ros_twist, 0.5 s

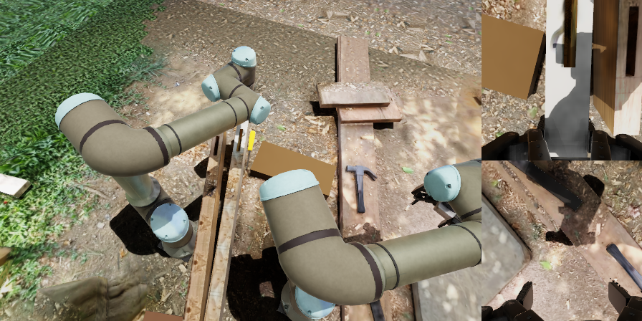R 360 -484 267, 0 0 -100, 41 91 0, 87. L 500 213 220, 4 1 -100, -31 95 0, 44. Camera -155 -88 1074, 47 23 -85, 43 -90 0

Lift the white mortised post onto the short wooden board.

right_twist: {linear: {x: 0.000, y: 0.000, z: 0.000}, angular: {x: 0.00, y: 0.00, z: 0.00}}
right_gripper: {position: 0.088}
left_twist: {linear: {x: 0.015, y: -0.049, z: -0.002}, angular: {x: 0.00, y: 0.00, z: -0.06}}
left_gripper: {position: 0.004}
